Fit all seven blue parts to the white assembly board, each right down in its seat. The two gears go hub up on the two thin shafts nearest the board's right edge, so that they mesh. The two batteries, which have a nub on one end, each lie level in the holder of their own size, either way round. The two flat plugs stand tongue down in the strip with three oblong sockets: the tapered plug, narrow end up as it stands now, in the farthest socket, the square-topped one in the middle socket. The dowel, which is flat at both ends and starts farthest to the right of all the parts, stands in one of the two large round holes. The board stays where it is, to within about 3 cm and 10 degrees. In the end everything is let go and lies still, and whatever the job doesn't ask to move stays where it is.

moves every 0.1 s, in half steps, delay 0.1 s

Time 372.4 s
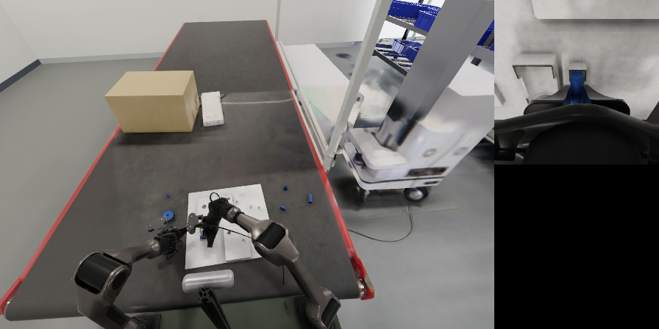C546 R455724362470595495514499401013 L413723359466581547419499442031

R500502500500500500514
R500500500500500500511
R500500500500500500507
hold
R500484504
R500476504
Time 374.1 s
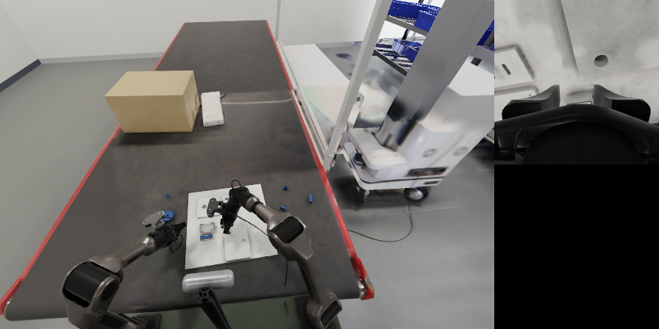C546 R476718375471596500492498400039 L415714358467585541422500437031

R565486559504524506500 L531478520495490474490
R550486549504520506500 L525484517497492480490
R550486549506520506500 L525488517497492478490
R553486551506522506500 L529490518497490476490
R565486557506526506500 L533488522497488474490
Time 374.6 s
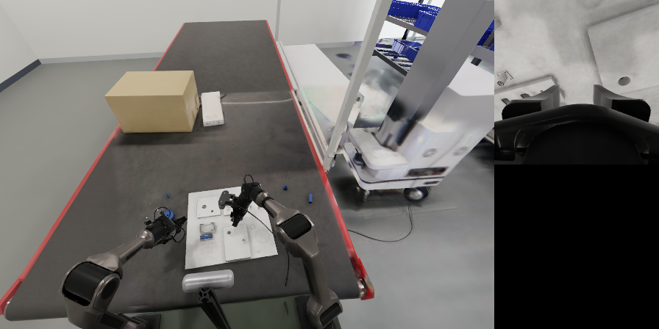C546 R488718383470595504479498402039 L419712359476592532429507430031

R550486549506522506500 L529488522499492478490
R552488549506522506500 L529488522499492478490
R555488551506522506500 L531488524499490476490
R567488560506526506500 L535486526499488472490
R552488549506520504500 L529486526501492478490
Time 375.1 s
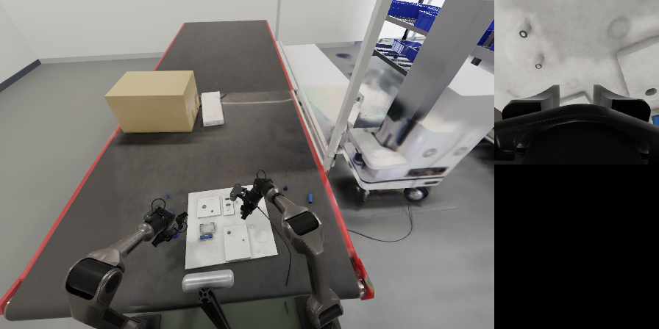C546 R500718392470595509466498406039 L424711360486596524438510422032

R552488549506520504500 L529486526501490476490
R555488555506522506500 L531484526501488474490
R567488564506526504500 L535484528500486470490
R549492551504520504500 L529484526503490478490
R552494549504520504500 L531484528503488476490
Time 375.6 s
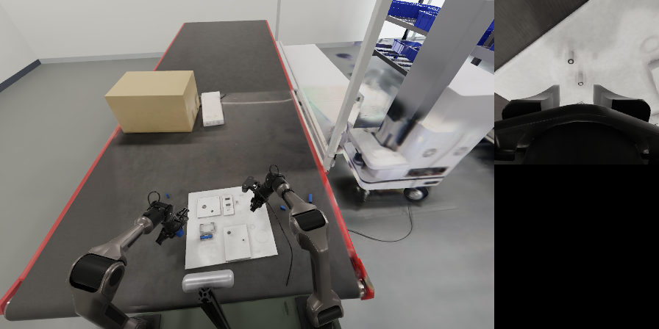C546 R512717401470594515452499412039 L428710361498599517446513417032

R557496551504520502500 L533482528501484472490
R563494553504522502500 L537482528500484470490
R571494556504526502500 L541480528498480466490
R573494558504526502500 L542478530498480464490
R561494549504522502500 L538478530500482468490
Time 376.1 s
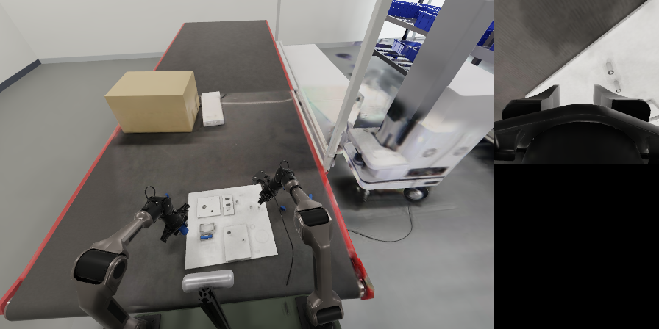C546 R523717410471594520440499420039 L433709363512599511458515410032

R565492552504522502500 L542476530500480466490
R569492554504522502500 L546474530498476462490
R554490543504518502500 L539476528500478468490
R556490543504518502500 L541474528498476466490
R560488547504520502500 L546472530496472460490
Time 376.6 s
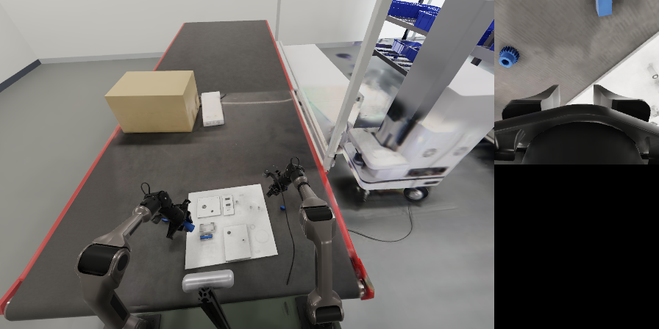C546 R535718418473594523430498428039 L439708365528596506472514405032

R563488551506520502500 L552468533494468454490
R565488550506522500500 L556466533493466452490
R558488545506518500500 L558464533493466452490
R550488541506516500500 L558462533493466452490
R535486528506510500500 L544466530496474464490
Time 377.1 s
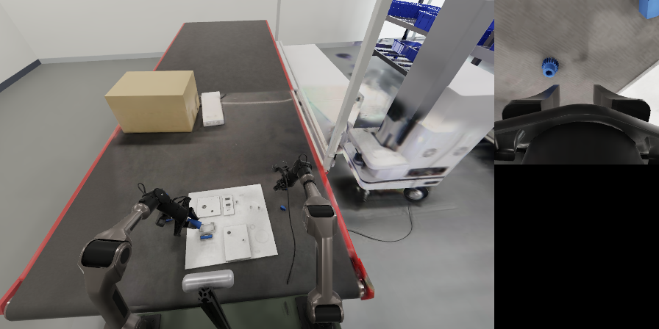C546 R546719426476594526422497437039 L447706367550587503492508401032

R529484524506510500500 L543468528496474464490
R525482523506508500500 L541470528496474464490
R523482523508508500500 L541470528496474464490
R521484519508506500500 L533478524498478470490
R517484517508506500500 L527484521499480476490
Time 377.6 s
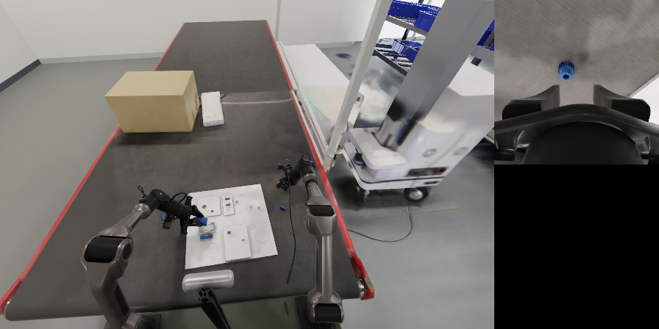C546 R549720428477594526420496441039 L452705369561579504503503400031

R515482517508504500500 L521488521501482480490
R511480519508504500500 L519490523503484480490
R511480517508504500500 L519490523503484480490
R511480515508504500500 L517486523505484482490
R511480513508504500500 L515480523505486486490
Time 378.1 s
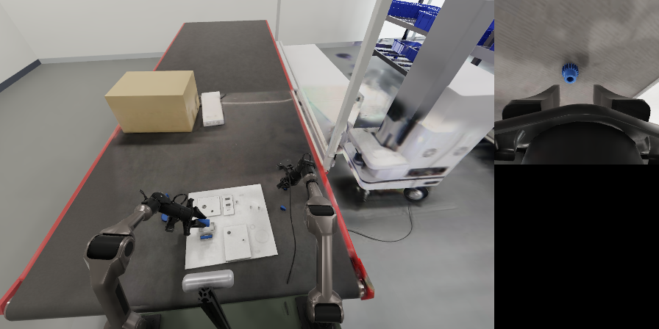C546 R550721429477594526419496441039 L454709369566575504508499400031

R511478513508502500500 L513476521505488488490
R509480513508502500500 L511474521505488488490
R509480513508502498500 L511474521505488488490
R507478512508502498500 L511474521505488488490
R507480512508502500500 L511476517505490488490
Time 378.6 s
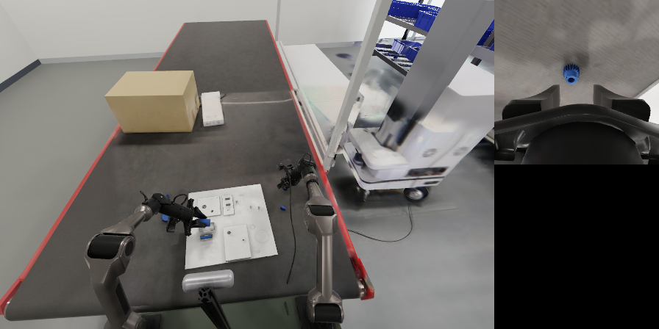C546 R550721429477594526419496442039 L455708370567574506510499401031

R505482512508502500500 L507480512504492492490
R505484510506502500500 L504484508504496494490
R502486506 L502490502
R498488504 L500494500
R498494502
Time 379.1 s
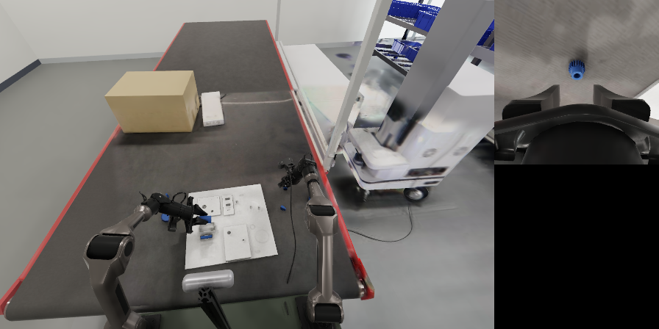C546 R551719430477593529418498442039 L456706372570571510513501401031

hold
hold
hold
R496516500 L500514498
R494530500 L498524498
R494530500 L498522500
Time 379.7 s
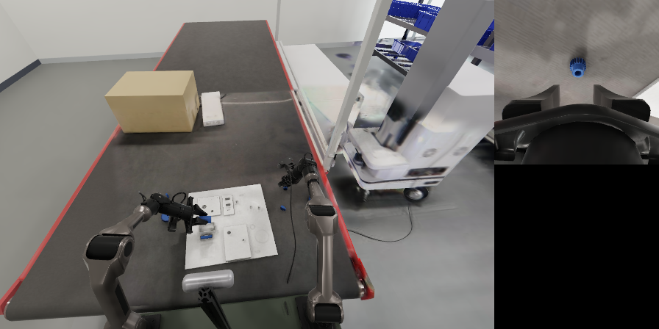C546 R551720431477593530418498443039 L456707372570571510513502401031

R494534498 L498526502
R494536496 L498530502
R494540496 L500532500496500500490
R494538496 L500530500
R494532496 L500528500
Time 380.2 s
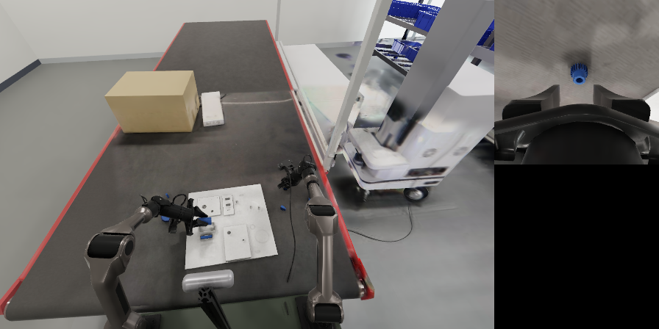C546 R551723431477592531418499443039 L456710372570571511513502401031

R494526494 L498528500
R494524494 L498528498
R494522494 L498528498
R494522494 L500524498
R494522494 L500520498
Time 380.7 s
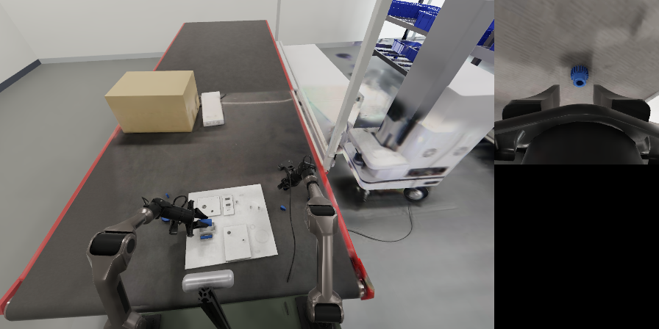C546 R551724431477592531418499443039 L455713372570571511513502401031

R494518494 L500514498
R494512496 L500512496
R496506498 L500512496
L500512496
L500510498
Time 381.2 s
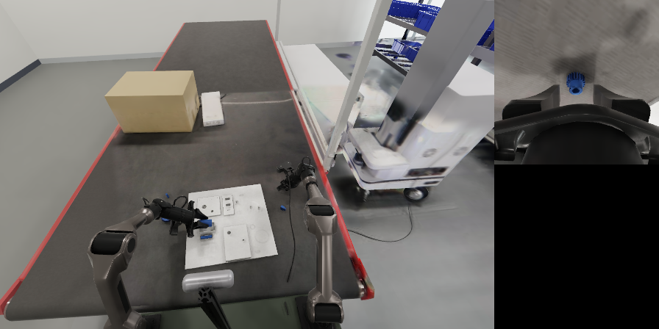C546 R551726430477593529418498443039 L455715372570571511513502401031

L500506498
hold
hold
hold
R500500500500500500461 L502504498
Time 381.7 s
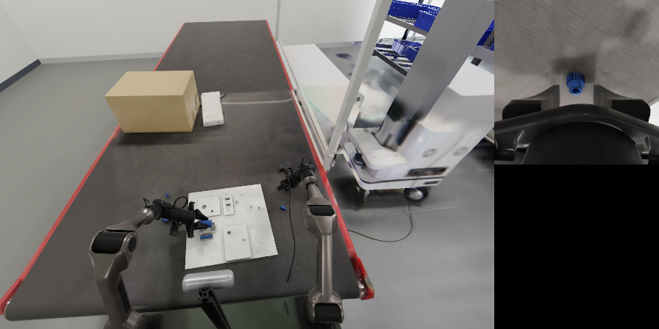C546 R551726430477593529418498442039 L455715372570571510513501401031

R500500500500500500461 L502508496
R500498500500500500478 L504512496498502500490
R500500500500500500487 L504514498
R500500500500500500487 L504510500
R500500500500500500487 L506506500
